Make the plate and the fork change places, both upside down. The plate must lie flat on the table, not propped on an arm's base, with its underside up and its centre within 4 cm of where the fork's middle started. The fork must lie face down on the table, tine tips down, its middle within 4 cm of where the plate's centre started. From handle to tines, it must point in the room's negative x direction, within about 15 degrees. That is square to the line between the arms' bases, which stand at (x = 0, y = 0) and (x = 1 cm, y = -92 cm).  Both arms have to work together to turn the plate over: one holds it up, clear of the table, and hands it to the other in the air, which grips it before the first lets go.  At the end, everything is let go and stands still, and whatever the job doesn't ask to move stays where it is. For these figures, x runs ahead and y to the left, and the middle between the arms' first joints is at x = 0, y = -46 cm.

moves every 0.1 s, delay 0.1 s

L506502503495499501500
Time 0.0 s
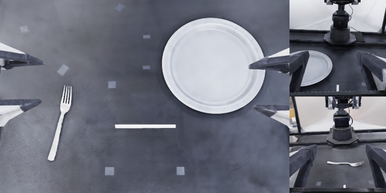C573 R540621287400494500499504600061 L458625289600499505505496400061

L513504505490499503500
L529510512478496506500
L542512517470494508500
L551519521463492509500
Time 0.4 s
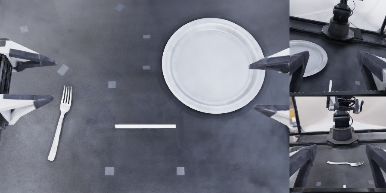C573 R540621287400494500499504600061 L466630293599509508511471405061

L555524523461490508500
L554531525462488508500
L551535524464487507500
L547539525466486505500
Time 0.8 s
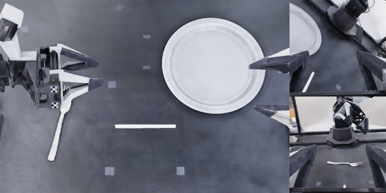C573 R540621287400494500499504600061 L483644302595528514530431434061

L544542525467485504500
L540544525469485504500
L536546525470484503500
L532548524473484502500
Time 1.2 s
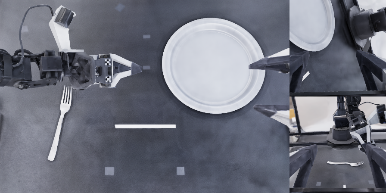C573 R540621287400494500499504600061 L497663310589542519546414477061

L529550523474484502500
L525543519480487501500
L521536515485489501500
L517520509493494499500
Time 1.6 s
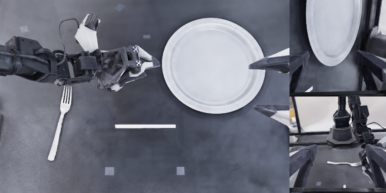C573 R540621287400494500499504600061 L504683317582552522551415511061

L513508505497498498500
L509497503500500497500
L506492502501500497500
L505489501502500497500
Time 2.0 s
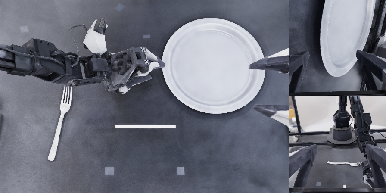C573 R540621287400494500499504600061 L506688319581554522551416516061

L505488500502501497500
L505489499502501497500
L505489499502501497500
L504490500
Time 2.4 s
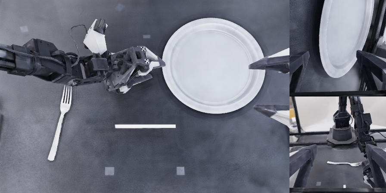C573 R540621287400494500499504600061 L506687319582553523550415515061

L503491500
L502493500
L502494499
L501496499
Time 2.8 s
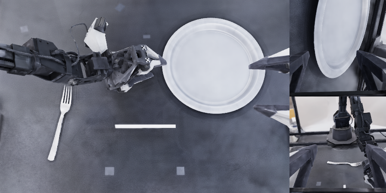C573 R540621287400494500499504600061 L507685319583551523549414514061

hold
hold
hold
hold
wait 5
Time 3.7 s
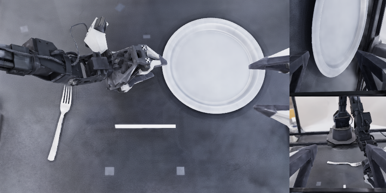C573 R540621287400494500499504600061 L507685319583551523549414514061

hold
L504513497
L508525493500500499500
L510528494
L509523498
L505515502
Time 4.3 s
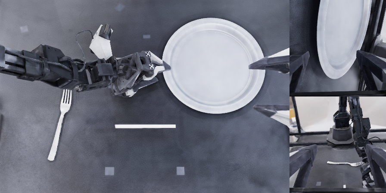C573 R540621287400494500499504600061 L511690317584549523547413514061

L502510502
L499507502
L498507501
L498507501
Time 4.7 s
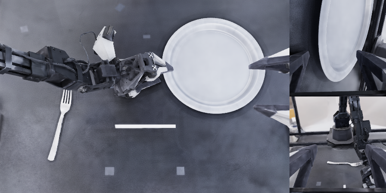C573 R540621287400494500499504600061 L511691317584549523547413514061

L499506501
L499505502
L498504501
L498504501
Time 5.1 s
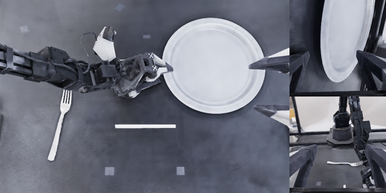C573 R540621287400494500499504600061 L511692317584549523547413514060

L498504500
L498504501
L499503500
L498503501
L499502501
L506501502
L512500504
L516500505
L517501506
L511501505
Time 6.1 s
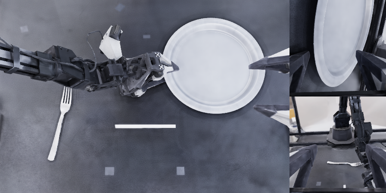C573 R540621287400494500499504600061 L517692318584550523548413514059

L505501503
L501501502
L500501502
L499501502
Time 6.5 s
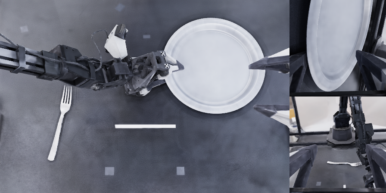C573 R540621287400494500499504600061 L518692319584550523548413514059

L499501502
L499501502
L498502501
L498501501500500500460
L498499499500500500460
L497497499500500499460
L495497498500500499473
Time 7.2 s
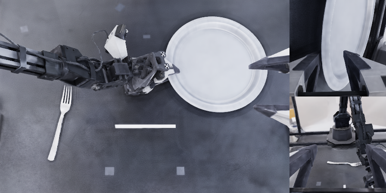C573 R540621287400494500499504600061 L517693319583551523549414514013

L494495498500500499487
L493495498500500499492
R500498504500501498500 L494489497501500496492
R499497507501502497500 L495485498501500494492
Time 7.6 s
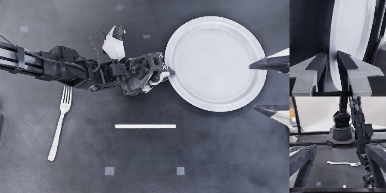C573 R540622287400495499499504600061 L516693318584550523548413514008

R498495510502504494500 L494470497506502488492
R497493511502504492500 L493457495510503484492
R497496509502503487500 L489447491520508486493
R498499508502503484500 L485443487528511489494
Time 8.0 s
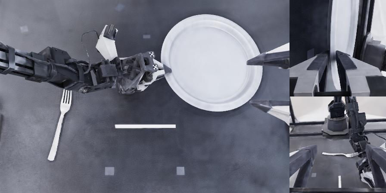C573 R539622290400507503503502600061 L513684318590537525538407500006

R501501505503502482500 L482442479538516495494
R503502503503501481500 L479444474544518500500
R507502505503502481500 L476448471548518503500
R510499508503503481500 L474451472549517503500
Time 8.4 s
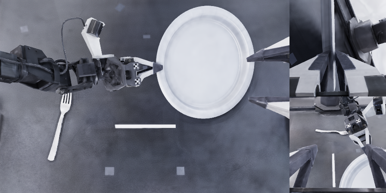C573 R540625291405530506506498600061 L506666312594525521533423446004

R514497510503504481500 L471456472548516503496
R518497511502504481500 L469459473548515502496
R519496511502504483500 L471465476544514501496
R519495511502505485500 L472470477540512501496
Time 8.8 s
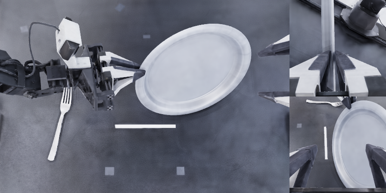C573 R546626295415552511509493599061 L496653304597519516521472406004

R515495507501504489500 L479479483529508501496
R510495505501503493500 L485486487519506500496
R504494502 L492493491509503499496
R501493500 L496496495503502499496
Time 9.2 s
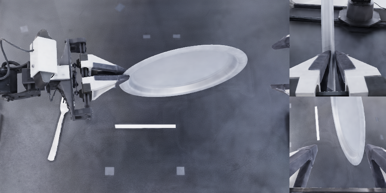C573 R551626297423561516512490599061 L491647300598517514514501401004

R499494499 L499497495
R499494499 L499498496
R499494499 L499499497
R499494499 L499499497
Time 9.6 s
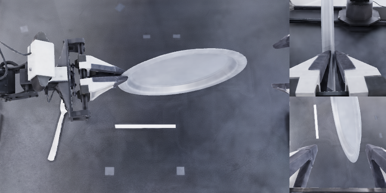C573 R551626297423561516512490599061 L491647300598517513513502401004

R499496499 L500498497
R499498499 L500498497
L500498498
hold
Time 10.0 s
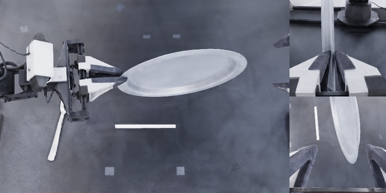C573 R551625297422561515512490599061 L490647299598516512512501401004

hold
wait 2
R497502504500498500500
R494504508500496500500
R488509519500494500500
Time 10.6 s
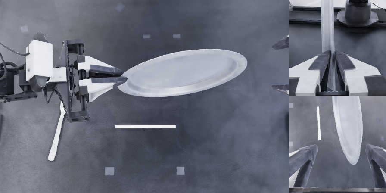C573 R549625297422561513507489599061 L490647299598516512512501401004

R484513525499493500500
R483516522497496500475
R483518514496497500475
R487515503496497500486
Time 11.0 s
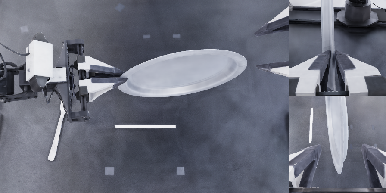C573 R543628305421561508500487599039 L490647299598516512512501401004

R491514501497499500500
R497509501
R500507500
R502506499
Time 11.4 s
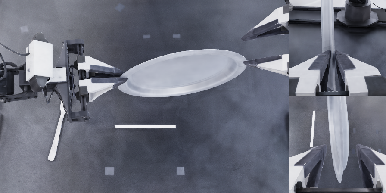C573 R540630305420560506499489599037 L490647299598516512512501401004

R502506499
R502505499499500499464
R502506499499501499464
R502504499500500499478
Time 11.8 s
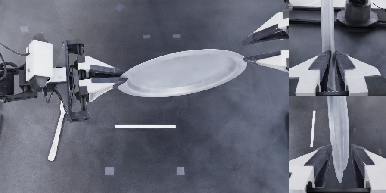C573 R541631305421561506499489599003 L490647299598516512512501401004

R501502499
hold
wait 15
R502504501500500500536
R505508502500500500536
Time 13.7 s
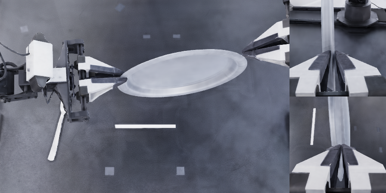C573 R541632305421562505498489599010 L490647299598516512512501401004

R506515505499500500526
R507519508499500500507
R500519508
R492517506
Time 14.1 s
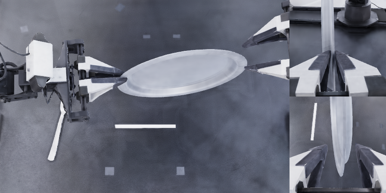C573 R543638306421562504497490599035 L490647299598516512512501401004

R489513503
R489510501
R494506501
R497502501
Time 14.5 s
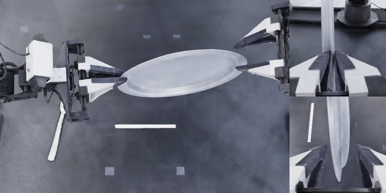C573 R540641307421561504498490599035 L490647299598516512512501401004

R499502500
hold
R499501501500500500465
R500502501500500500465
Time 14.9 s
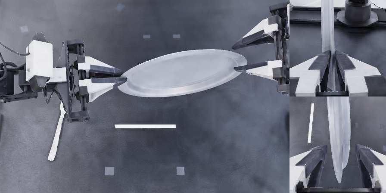C573 R539641307421561504498490599022 L490647299598516512512501401004

R500501501500500500479
hold
hold
hold
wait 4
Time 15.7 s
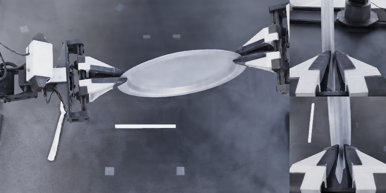C573 R539641307421561504498490599006 L490647299598516512512501401004

L500500500500500500522
L500500500500500500522
L500500500500500500516
hold
hold
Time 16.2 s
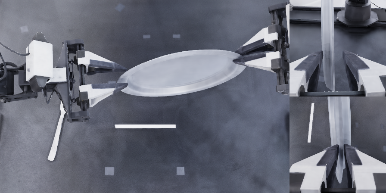C573 R539642307421561504497490599006 L490647299598516512512501401025

hold
hold
L495500500500500500518
L489498500500500500518
L483503498496499504511
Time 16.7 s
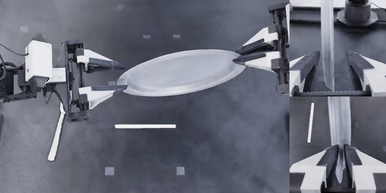C573 R539642307421561504497490599006 L489646299598515512512501401041

L478510498492498508500
L482525496484497515500
L487537494477496521500
L489545494473493526500
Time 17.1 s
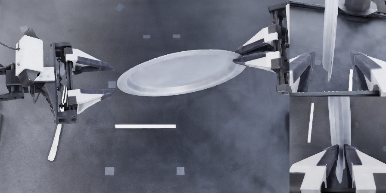C573 R539642307421561504497490599006 L483653298594532512518484403043

L490544495473491527500
L487541494474488528500
L483540493476486529500
L476538491477483530500
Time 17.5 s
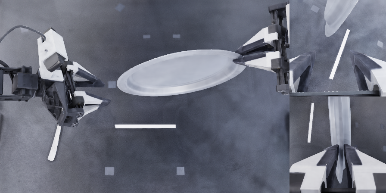C573 R539642307421561504497490599006 L477669296576565508541462417043

L471536489477480531500
L466530490480478532500
L463525491483477533500
L459518492486475533500
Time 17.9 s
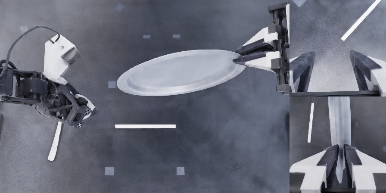C573 R539642307421561504497490599005 L465681293544590504576465446043

L456513493489474533500
L460509492492476530500
L464508493495479527500
L477507495497487518500
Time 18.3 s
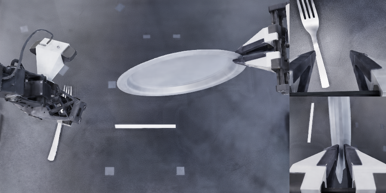C573 R539642307421561504497490599005 L450685290507600500597493477043

L488507496499493510500
L496503498500497504500
L498501499
hold
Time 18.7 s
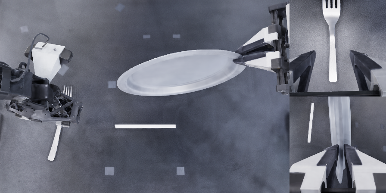C573 R539642307421561504497490599005 L447687289500600499598500483043

hold
hold
hold
hold
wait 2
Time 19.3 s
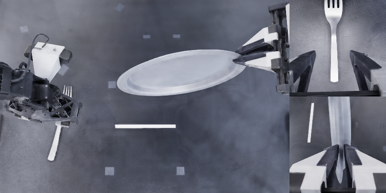C573 R539642307421561504497490599005 L446687289499600499598501483043

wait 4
L501506501
L501512502
L500519502500501500489
L498525503500501501489
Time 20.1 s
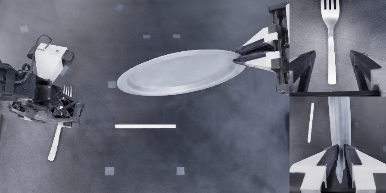C573 R539642307421561504497490599005 L448689289500600500598500482039

L496526503500501501493
L494525503
L494520502
L494515502
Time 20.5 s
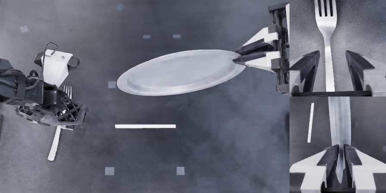C573 R539642307421561504497490599005 L449697289500600500598500481033

L494509502
L494505502
L493504502
L494503502
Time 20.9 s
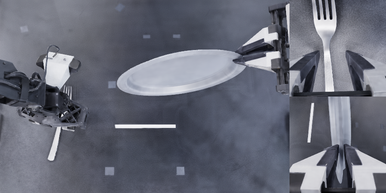C573 R539642307421561504497490599005 L449698289500600500598500481033

L494503502500500502467
L494503502500500502467
L494502502500500501481
L496501502500499501493
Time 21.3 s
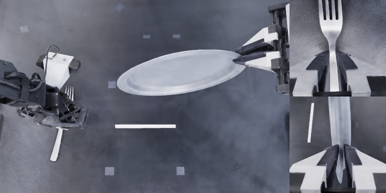C573 R539642307421561504497490599005 L448699290500600500598500481007

L497501501500499501493
L497501501500499501493
L497502501
L498501501
L498501501
L497501501
L498501501
L498501501
L498501501
L497502501
L498501501
L499494500
L500486499
L501472500500504497493
